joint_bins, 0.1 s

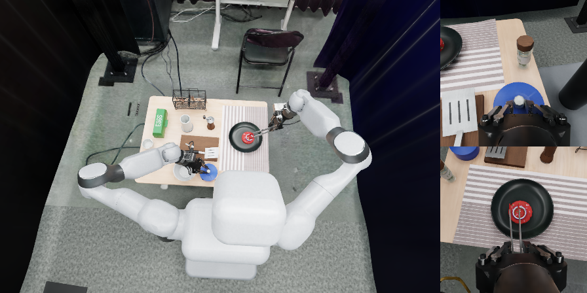R joints 52 51 -110 74 49 -2 -62, 541 -229 173, -5 27 -96, 99 15 -1, 20. L joints -11 -24 77 -111 -33 12 40, 309 104 57, -9 -59 -80, -99 14 0, 21. Camera -21 28 1351, 35 1 -94, 5 -100 1

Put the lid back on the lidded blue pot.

128 128 128 128 128 128 128 46 128 128 128 128 128 128 128 0
